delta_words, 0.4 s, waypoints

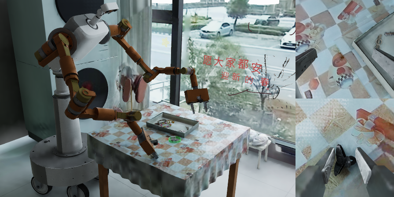R 43 864 1465, 53 84 10, 17 1 -99, 29. L 352 786 1903, 17 85 -50, -95 0 -32, 84. Camera 881, 0 34 94, 100 0 0

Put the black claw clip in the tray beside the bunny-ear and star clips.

R left 2 up 19 tipaway 0 close 3 L right 0 close 1
